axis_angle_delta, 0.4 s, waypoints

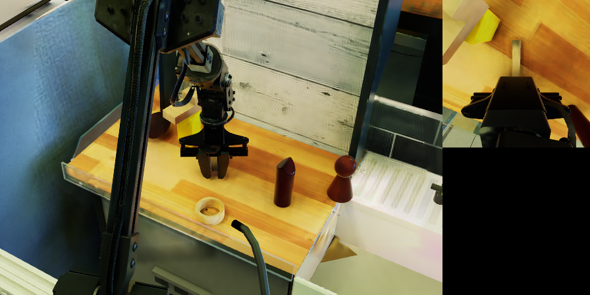R 347 116 15, 0 0 -100, 53 -84 0, 10. Camera -192 -222 604, 65 39 -65, 52 -86 0

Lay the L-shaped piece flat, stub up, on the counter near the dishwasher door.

position: 0.1 -0.1 0.2; rotation: 0.52 -0.83 0.20 0.5; gripper: 2.5
